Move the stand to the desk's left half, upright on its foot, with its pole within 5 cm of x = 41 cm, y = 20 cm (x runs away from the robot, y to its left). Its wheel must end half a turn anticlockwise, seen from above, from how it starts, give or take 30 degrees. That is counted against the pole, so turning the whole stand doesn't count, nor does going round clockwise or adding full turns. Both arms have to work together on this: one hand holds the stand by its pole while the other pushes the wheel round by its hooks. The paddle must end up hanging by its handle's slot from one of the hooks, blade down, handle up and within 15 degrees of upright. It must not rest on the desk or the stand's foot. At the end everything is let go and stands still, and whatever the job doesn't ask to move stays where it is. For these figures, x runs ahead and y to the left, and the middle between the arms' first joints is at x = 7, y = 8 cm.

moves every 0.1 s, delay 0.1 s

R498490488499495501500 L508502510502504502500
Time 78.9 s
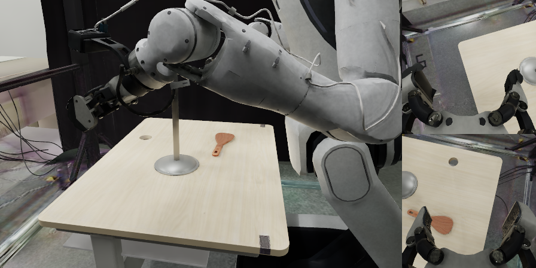C521 R505551553421561496494498600121e630524537 L448544387428559537545499589120e567536365

R497480477499490502500 L517504520504507504500
R496475473500487502500 L522507524505508504500
R496475473500487502500 L522508525506509504494
R495474473499488502500 L522508525506509505494
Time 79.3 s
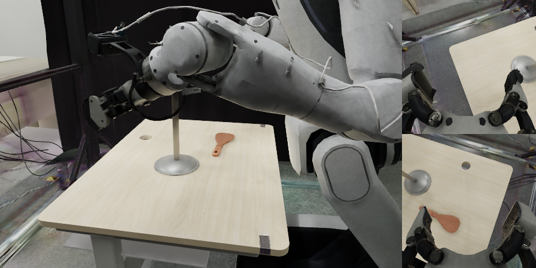C521 R504544544422560484480500598121e629523540 L454545395429552547554497584119e573536367

R495474473499488502500 L522508525505509505500
R495474474500488503500 L522508524505509504500
R496474473500487503500 L522507524505509504500
R496474473500487503500 L522508524505509504500
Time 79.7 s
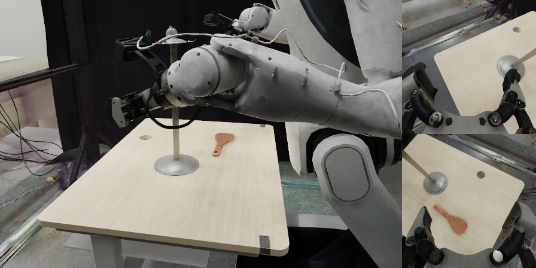C521 R502534533424557469463501593121e625521547 L462547405433542561565496576115e582535368

R496475473500488503500 L522509524505509504495e517491488
R496475472499487502500 L521509524505508503495e515489482
R496475472499487502500 L523511524504509503500
R495475474500488502500 L523510525505509504500
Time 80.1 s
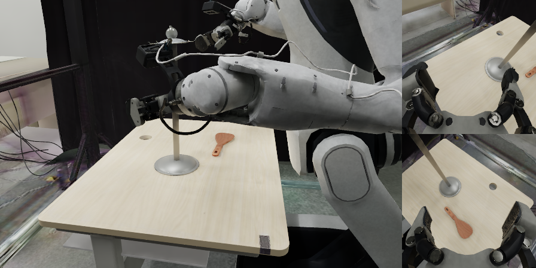C521 R501524521429554454447502585121e618519555 L471549415438533571575496566111e588532365

R496476473500488502500 L522509525505509504500e507491485
R496476473500487503500 L522509525505509504500e503490477
R496475473499487503500 L524511524504510503494
R495475474499488502500 L523510524505509503494
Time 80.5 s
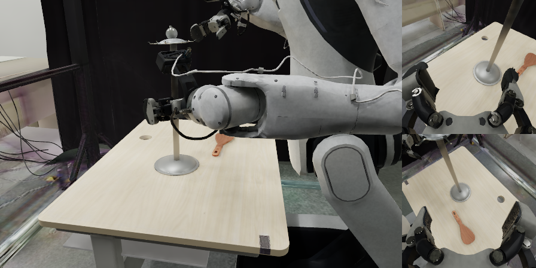C521 R499514509437552441432501574121e608513564 L479551425446523581583497556109e590530361

R495475474499488502500 L521508524505509504500e496494484
R496475474500488503500 L518507524505509504500e489494478
R496476474500488503500 L517509523504509504500
R496478477500489502500 L512506521504508503500
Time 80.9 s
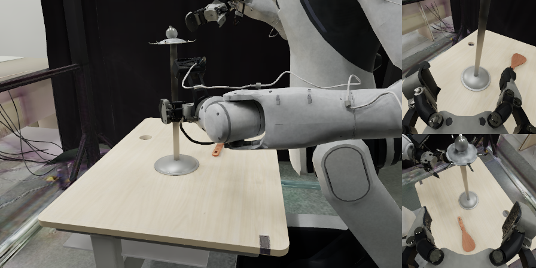C521 R498505497447549430420501560121e597504573 L487554435456513589589499545105e589528356

R496484486500493502500 L508504514503505502500e485497487
R497491494500497502500 L500501514502502502491e484498487
R499497498 L498502517501502501491
L497500517501501500494
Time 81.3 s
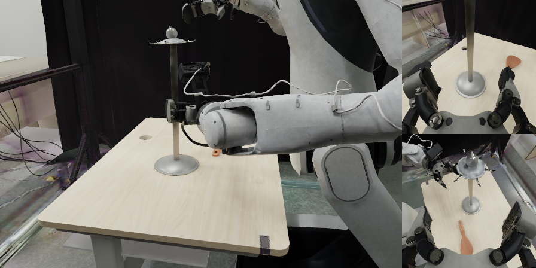C521 R497500492453547426416499554121e590499575 L489555442461508592592500540099e584528353

L497501513
L497500510501500501500e491501498
L497500508e490500495
L499501507
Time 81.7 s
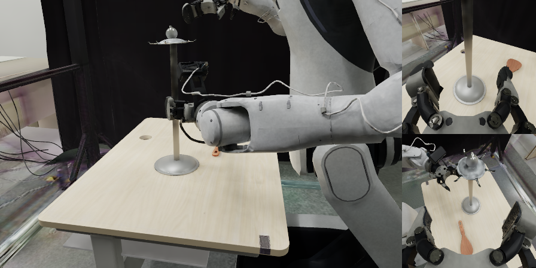C521 R497499492453547426415499553121e590499575 L488555447461507592592500540096e581530355

L499500506
L498501505
L498501505
L498501505501500500500
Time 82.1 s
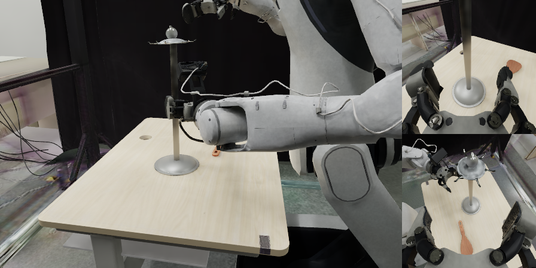C521 R497499492453547426415499553121e590499575 L487555449461506592592500539096e580530355

L498500503
hold
hold
hold
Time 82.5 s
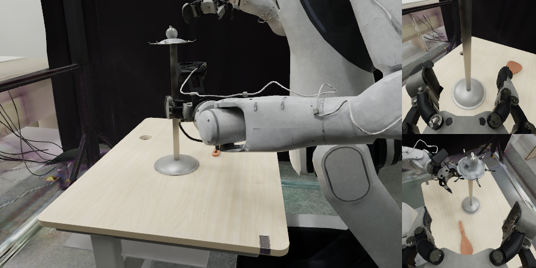C521 R497499492453547426415499553121e590499575 L487556450461506592592500539096e579531356

hold
L494500514500500500477
L487500528500500500477
L485498533500500500486
L489498522
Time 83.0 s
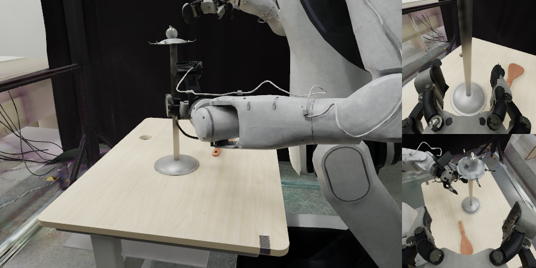C521 R497499492453547426415499553121e590499575 L484556457461506592592499539075e576533360

L491498518500500501477
L491500517500500501477
L492500517500500500486
L493501513
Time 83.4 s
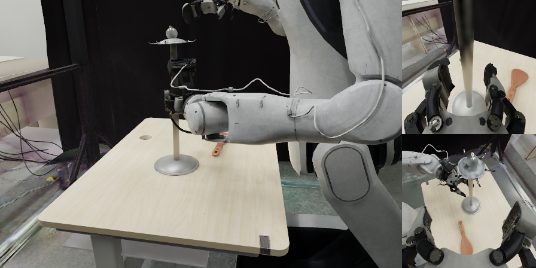C521 R497499492453547426415499553121e590499575 L480555465461505592592500539052e572536366

L495500511
L496500509
L496500507
L496500506
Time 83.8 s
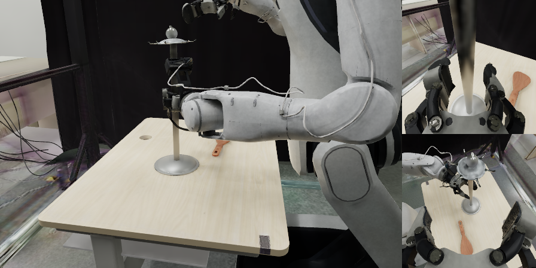C521 R497499492453547426415499553121e590499575 L478555469461506592592500539051e569537369

L497500506
L497501506
L497501505
L498501503500500500460
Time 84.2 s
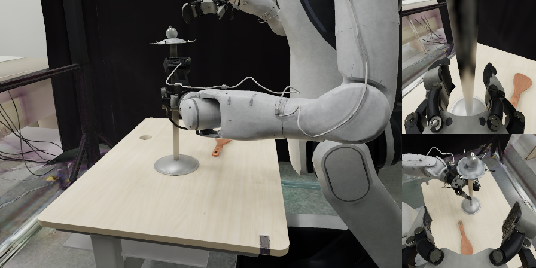C521 R497499492453547426415499553121e590499575 L477555471461506592592500539051e568538371

L499500501500500500460
L500500500500500500462
L500500500500500500481
L500500500500500500487
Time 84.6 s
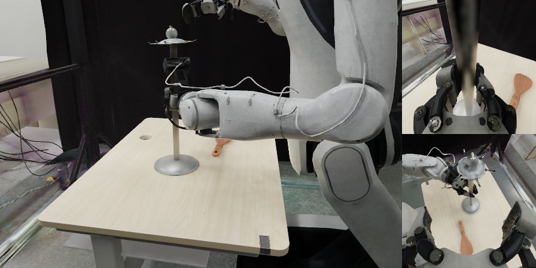C521 R497499492453547426415499553121e590499575 L477555472461506592592500539014e568538372

L500500500500500500487
L500500500500500500487
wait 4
R500491500 L500490500
R500482500 L500480500
R497483486504503500500 L502478493
R495490472508505500500 L503479486
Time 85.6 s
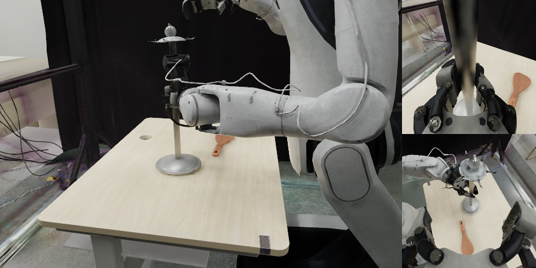C521 R497496491452549427416500555121e586499575 L477553471461508592592499539014e568538371

R499491471507502502500 L502487487
R499492471506502502500 L505490480
R497495468508504501500 L508491470
R499495469506502501500 L506494472
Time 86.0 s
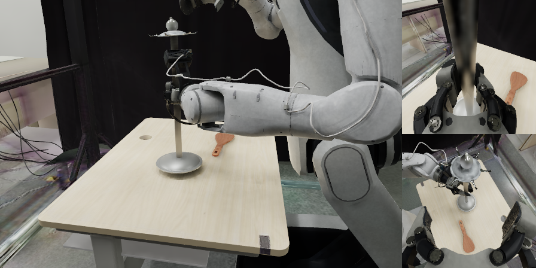C521 R495494481448557436421495561121e570501571 L479550464461507592592499539014e571536366

R499495471506502501500e460485489 L506493472501500502490
R498499471507504500500e458477487 L509491469
R498499472508502501500 L507493468
R498501469508503501500 L508494470e507484473
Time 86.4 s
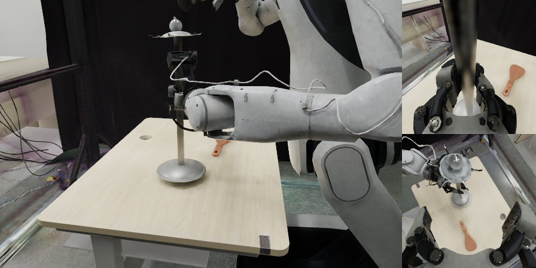C521 R494494470445562445424489564121e552497565 L482550451461507592592500539014e576532357

R496503465509505500500 L508493469e506482471
R499503471507502500500e467466480 L506495477
R498504472507502500500e472461481 L504500487
R495506474508505501500 L502501494
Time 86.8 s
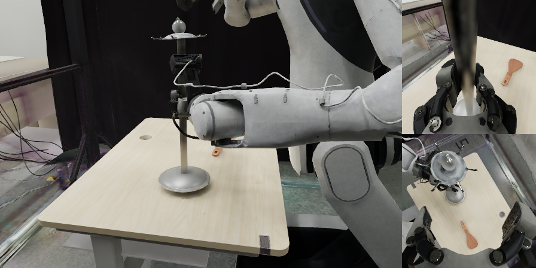C521 R493495457443568455428484567121e536488555 L485551441461507592592501539014e578527349

R497505473507503501500 L501505495
R498506479506502500500 L500503497e496496493
R497507484504503500500e489470484 L500502500e495496493
R498507487503502500500e493469489 L500500501
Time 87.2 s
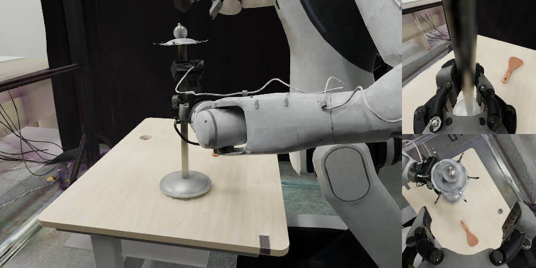C521 R492498448441572464431478569121e526478545 L485554439461507592592500539014e578526347

R496504491504502501500 L499498501
R497503492503502501500 L498498501
R498503493 L498497501
R499503495e500481496 L499498501
